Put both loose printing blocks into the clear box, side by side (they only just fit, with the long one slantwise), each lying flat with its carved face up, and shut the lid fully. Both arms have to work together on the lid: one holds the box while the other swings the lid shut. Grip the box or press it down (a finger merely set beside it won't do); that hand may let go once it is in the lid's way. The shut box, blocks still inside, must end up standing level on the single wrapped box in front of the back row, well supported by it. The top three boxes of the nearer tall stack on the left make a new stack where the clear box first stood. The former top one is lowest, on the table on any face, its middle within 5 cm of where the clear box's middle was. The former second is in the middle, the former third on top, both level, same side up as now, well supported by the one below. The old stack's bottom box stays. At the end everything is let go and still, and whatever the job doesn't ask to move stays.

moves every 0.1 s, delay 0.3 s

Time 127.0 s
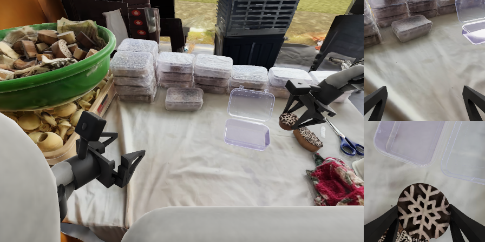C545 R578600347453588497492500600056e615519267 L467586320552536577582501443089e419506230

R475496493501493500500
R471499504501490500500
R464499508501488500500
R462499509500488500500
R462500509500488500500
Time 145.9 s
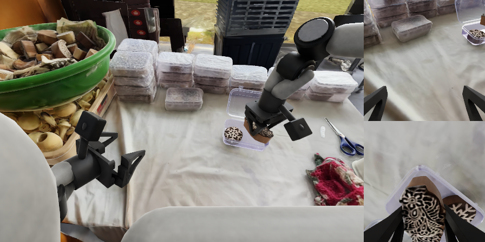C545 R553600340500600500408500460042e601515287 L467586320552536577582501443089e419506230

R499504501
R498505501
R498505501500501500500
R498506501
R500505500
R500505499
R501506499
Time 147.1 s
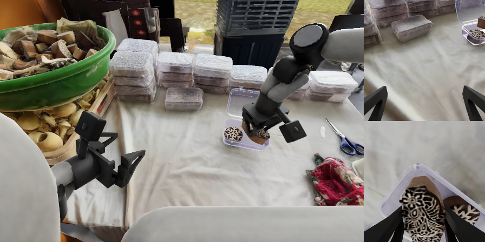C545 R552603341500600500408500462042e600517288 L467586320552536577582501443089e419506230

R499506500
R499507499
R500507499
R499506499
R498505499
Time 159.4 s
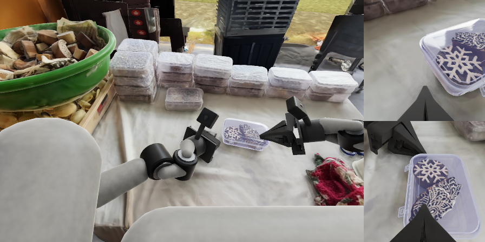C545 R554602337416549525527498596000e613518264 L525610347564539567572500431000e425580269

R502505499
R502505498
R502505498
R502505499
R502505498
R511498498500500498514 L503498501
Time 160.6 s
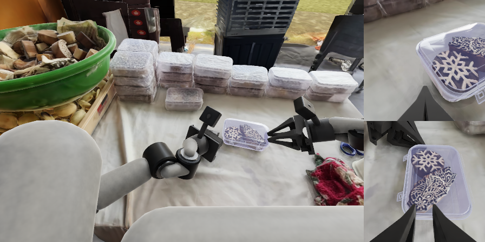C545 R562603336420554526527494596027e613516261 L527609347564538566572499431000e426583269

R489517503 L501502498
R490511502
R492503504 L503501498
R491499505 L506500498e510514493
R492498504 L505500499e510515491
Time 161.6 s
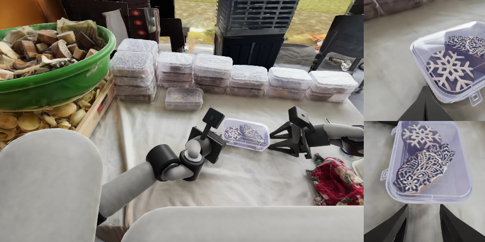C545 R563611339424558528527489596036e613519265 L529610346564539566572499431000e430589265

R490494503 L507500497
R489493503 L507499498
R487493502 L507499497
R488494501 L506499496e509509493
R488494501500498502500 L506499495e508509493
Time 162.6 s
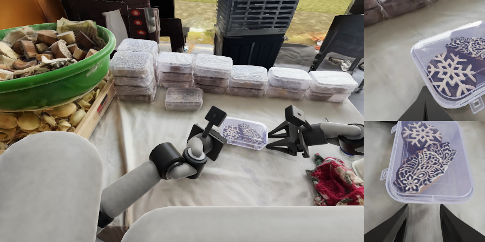C545 R562611339425560529528489595036e613519265 L528610348561540569574505432000e433591264

R501498500500499502500 L498500500499507499500
R503496499500498503500 L496499500498514498500
R502496500501498502500 L497500498498511498500
R503498501 L496500499499511499500
R503500500 L497499499498515498500
R502500500 L496502499498511499500
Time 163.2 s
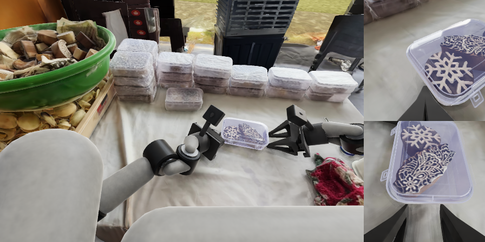C545 R563610340424559529527489596036e613519265 L529610347568540562567502426000e430588265

R502500500 L496500501
R502500500 Le496493504
R502500500 Le496493504
L498501501
L498500502
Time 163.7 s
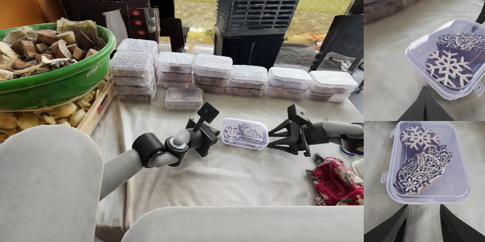C545 R563610340424558529527488596036e613519265 L527609348577539550554500416000e425583267

hold
R499500501 L502500500
R497500501 L505500499
R498500501 L504500499
R498499502 L505500499e499494507
R496498503 L505499500e499492509
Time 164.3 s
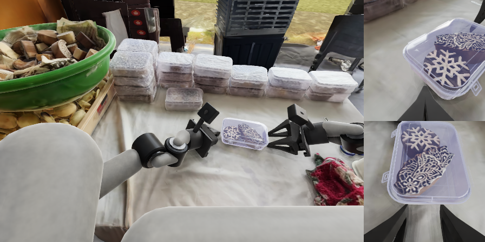C545 R563609340424558528527488596036e613519265 L527610347578539550554500416000e425581268

R495498503 L504498500
R493498502 L506498497
R491498501 L507499496
R489497502 L509498496
R490497501 L508498496e501496506
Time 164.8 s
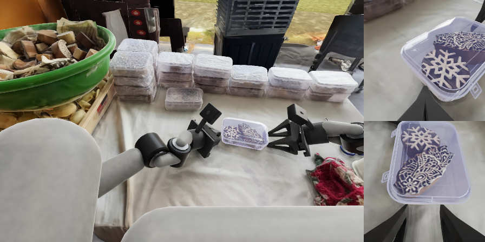C545 R563610340424558528527489596036e613519265 L528610347577540550555501416000e425580270

R490497501 L508498495e500496506
R490498500 L507498494499502498500
R490498500 L507498495
R490498500 L506498495
R490498500 L506498495
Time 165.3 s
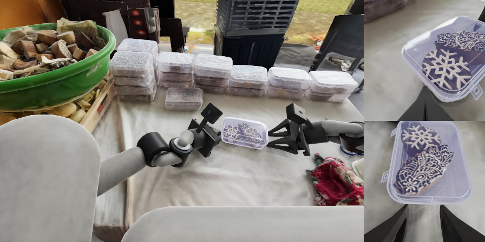C545 R563610340425559529528489595037e613519265 L529610348575540552556502417000e425579272

R490498500 L507498495
R490498500 L506498495
R490498500 L506497495
R490498500 L506498495
R490498500 L507498495
R488481500 L508481495
R487465501 L509465494
R484453507501498502500 L506452498500503498500
R481454512502498502500 L501453502500503497500
R472469519502496502500 L492469507500500497500e490477508
R467483524501494502500 L486484511500498498500e489478504
R467492521501494502500 L488493510499498498500
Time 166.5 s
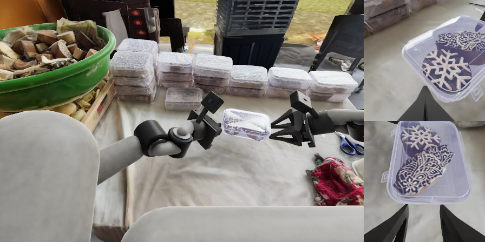C545 R561599341425560529529490595037e613514261 L527600350574541553557502418000e423575274

R466494521501494502500 L487495512499497498500
R465497524500495501500 L486495513499496497500
R467496522500495502500 L488495512499497497500
R466497520500495502500 L488496512499497497500e495488502
R465498522500494502500 L486496514499497497500e495487502
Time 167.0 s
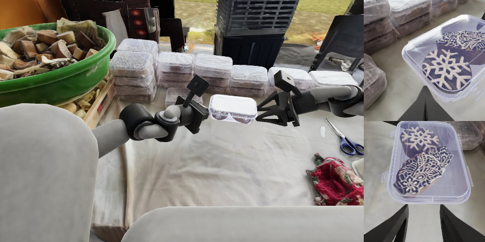C545 R552593353424559526524488596037e611515268 L517594359570541559564503423000e419567276

R466496521500494502500 L487494513500497498500
R466497520500495502500 L488493514501497497500
R465499521499495501500 L487495515500496497500
R466498519500495501500 L488495514500497497500
R465498518500494502500 L488495514500497497500
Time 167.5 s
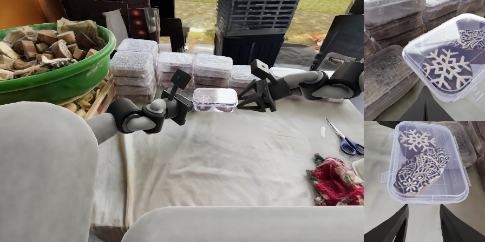C545 R542592364422559522518488598037e607519280 L507595367564541565571503429000e417563276

R465499521500494501500 L487495516500496497500
R467499518500495501500 L489495515500497497500
R467499518500495501500 L489494515500498497500
R469500518499495501500 L490493515500498497500
R469499517500495501500 L491493515501499497500
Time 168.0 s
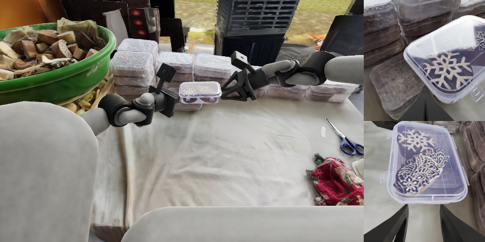C545 R530592377421559517513488598037e599525292 L494595377556541572578502438000e416562276

R476500508500496501500 L500493509501501497500
R480505505500497500500 L504497506501502497500
R484509505499497500500 L505498506501502497500
R483508505499497501500 L504501505501502497500
R484506502500497501500 L505499503501502498500
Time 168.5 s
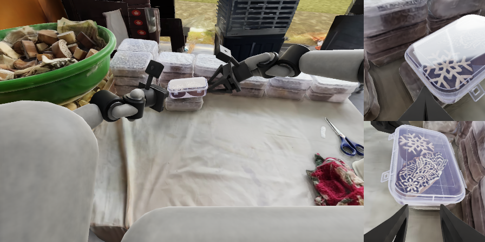C545 R520592385420558514509488599037e591530300 L485596384551541575582502443000e416561276

R486505500 L509500501501502498500
R488504498 L511500499501503498500
R490503497 L511500499502503497500
R490503497 L511501498501503497500
R490503498 L511503497500503498500
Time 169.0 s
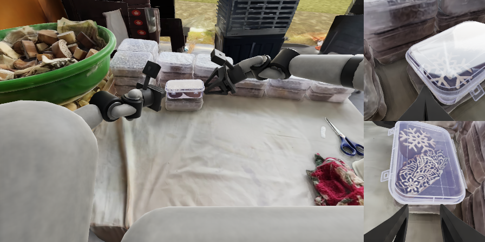C545 R518596388420559512507489599037e588534303 L483598386550541576583501444000e417562277

R490503498 L511502497500503498500
R490502499 L512503497500503498500
R491500499 L512502497500503498500
R491498499 L512500496501503498500
R491497499 L512498496501503498500
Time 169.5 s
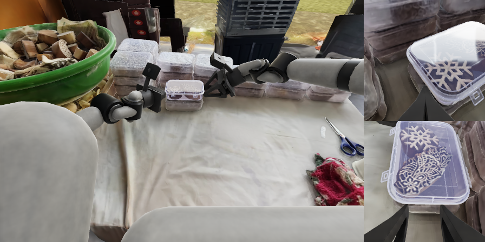C545 R518599387420558512507489599037e587536303 L483599387550540577583502445000e417564277

R491497499 L512498496500503498500
R491496499 L512498496500503498500
R491496499 L512498496500503498500
R491496499 L512498496500503498500
R491497498 L512498496500503498500
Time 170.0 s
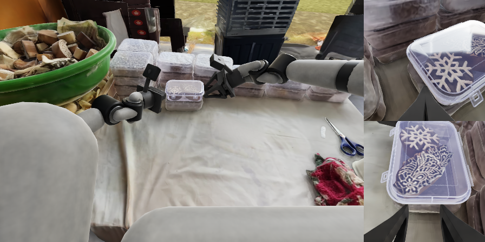C545 R518600387420559512507489599037e587536304 L483600387550540577583502445000e417564276

R499497498 L506498496500503499500
R506498498 L501498497500503499500
R513499498 L496498497500503498500
R519502499 L492498498
R515503499 L494500499
R510503500 L498499500
R507491491 L494494487
R507480481 L487489475
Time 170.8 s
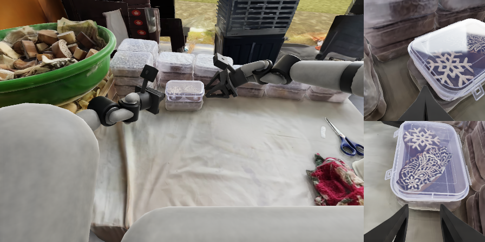C545 R519599387418557510504488599037e588536303 L482600386553539575582500442000e416563276

R511473478 L480487470
R513481492501503498500 L485494482
R508483492502502497500 L489499479499501502514
R502481486502501496500 L492499470498503501511
R499480484502500497500 L490500470498503502509
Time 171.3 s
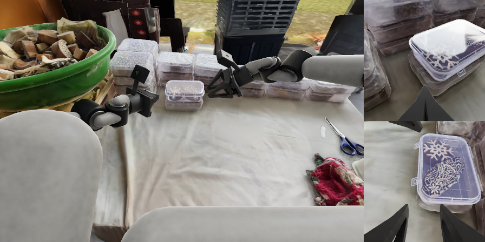C545 R521591379418556508502489599037e594530298 L476596378554539575581500441000e410553269

R498479496507499495514 L490503469498503503512
R493487498510497492514 L492504465497503502512
R492493497509497492508 L493506468497503502507
R488492498509497492511 L492504469497503502513
R486492499510496491511 L494503464497504502512
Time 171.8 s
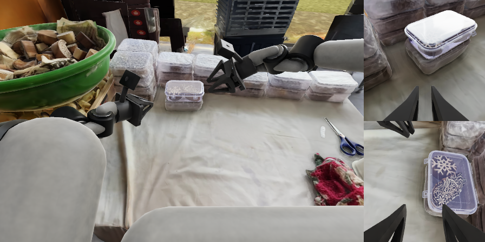C545 R518582373420560510499482598045e597522293 L472594365556541572579502438018e407538263

R484492498509495493507 L495503468497503502507
R484491498510496493512 L494502469498503502513
R485492499511496491511 L494501466499504502513e508474486
R485492499509496492507 L494502469498504502508e507480485
R484490501510496493511 L495495475501505502513
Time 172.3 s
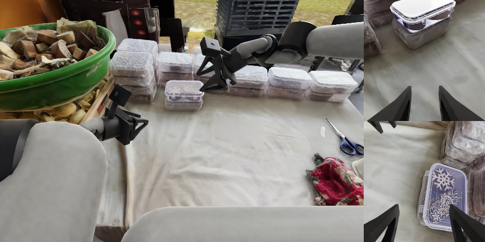C545 R511578371426566513489469594059e594517294 L468597351557545568576501436032e408521259

R484493502511496492511 L495491474502505502512
R486494501509496493506 L494502469498503503507
R485494504509496493510 L495502469498504502513
R485495507511496492509 L495501465498505501513e509485483
R485496507510496493506 L494503468498504502508e508489481
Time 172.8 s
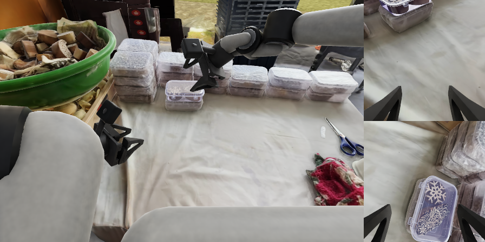C545 R501573370433572519475455585078e589512295 L465598334560549563572501431055e413509253

R484496512510496492500 L494498474500504503513
R481498518511496491500 L496494473501505502512
R482498515510496493500e483504511 L493501469498503502507
R479498518510496493500e481506513 L497500485
R478502524511496492500 L500500495e500502489
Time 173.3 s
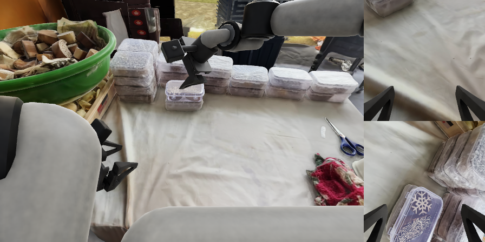C545 R492571373440576525461445574087e582510299 L462599318562553558568501427075e417502247

R483507519508497493500 L502500498e498505488
R481505517508495493500 L503499501
R478502523511495492500 L503499501
R482502519509496494500 L502501498
R480505512504496496500 L501501499
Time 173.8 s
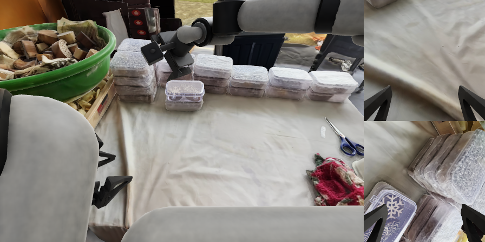C545 R481571382447578534449439560087e571512305 L461599312562554557568500427079e419499243

R484506515503498497500 Le499504491
R487506517503500498500 Le499505490
R491506508
R493505507
R495505509
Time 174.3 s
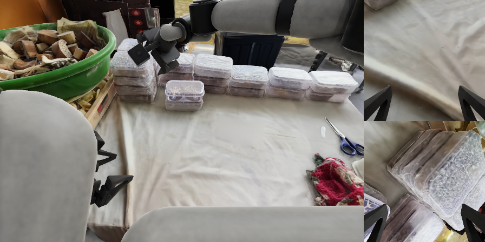C545 R472571391451577540441437549087e559516309 L461599312562554556567500426079e419500241

R496505509
R496505506
R497504505 L500501498e500504492
R499504505 Le500504491
R499503505 L500499502
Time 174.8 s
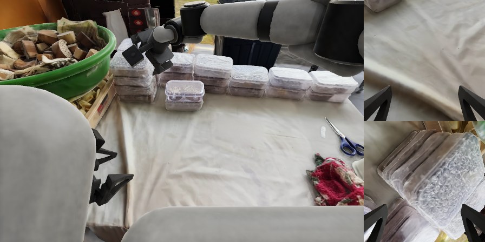C545 R467573394451577540440436549087e553519310 L462598312563554557567501425079e419501240

R499502505 L500499502
R500503505
R501503505
R502503504
R503501503
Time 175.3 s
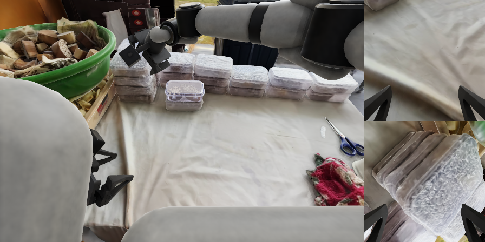C545 R465574396451577540440436549087e550520311 L462599312563554556567500425079e419502238

R503501502
R504501502
R504501502
R505501503
R504501503
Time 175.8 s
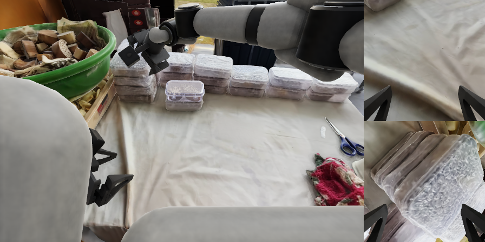C545 R464574396451577540440436549087e548521311 L461599312563554556567501425079e419502238

R502501502
R502501501
R502501501
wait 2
R500504501
R501508502
R502507502
R499506500
R499507500
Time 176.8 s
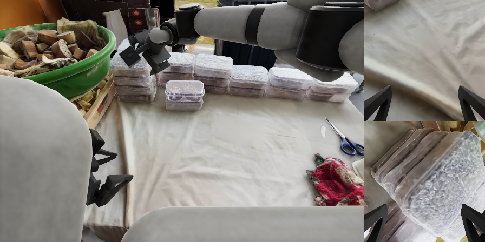C545 R465575397452578541440437549087e548521311 L461599312563554556567501425079e419502238

R499507500
R499506500
R498506500
R498507498
R500508497
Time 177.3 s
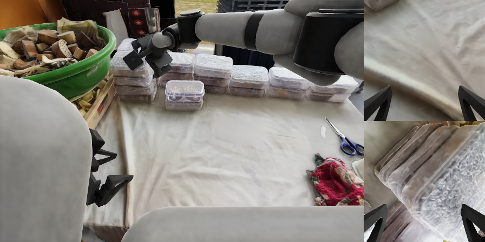C545 R466579398452578540440438550087e548523312 L461599312563554556567501425079e419502238

R505507494
R506506491
R508505491
R510504493
R511504494
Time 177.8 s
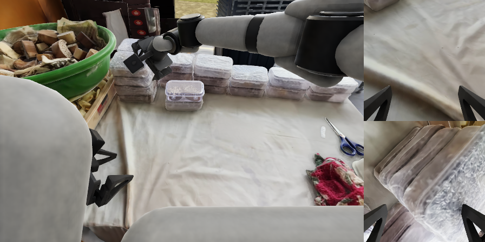C545 R466580396451577541440436548087e550523312 L461599312563554556567501425079e419502238

R511504495
R509504497
R508504498
R508504498
R508504497
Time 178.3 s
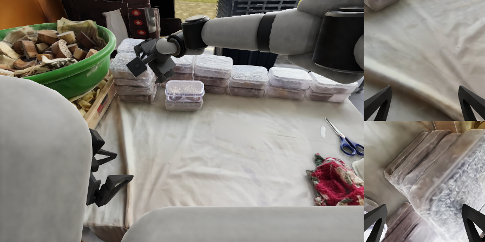C545 R468580393450577540440436548088e554522311 L461599312563554556567501425079e419502238

R508504497
R508503497
R507503498
R506503499
R504503500
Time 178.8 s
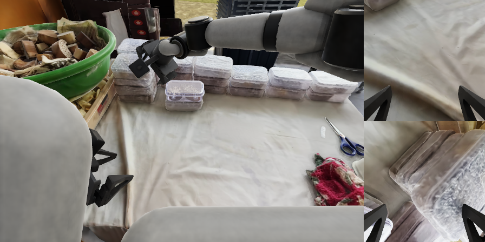C545 R470580391450577540440436548088e557521310 L461599312563554556567501425079e419502238

R504503501
R504503501
R503503501
R503503501
R502503500
R502503500
R503494498501501500500
R504485496502502502500
R501486496507505506500
R497491498511507510500
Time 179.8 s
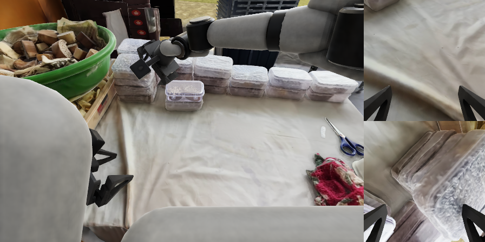C545 R471581391450577540440436548088e558520310 L461599312563554556567501425079e419502238

R492495494512507512493
R492495495513507513493
R493497495512507513493
R493498495512507512500
R491497497512507512495
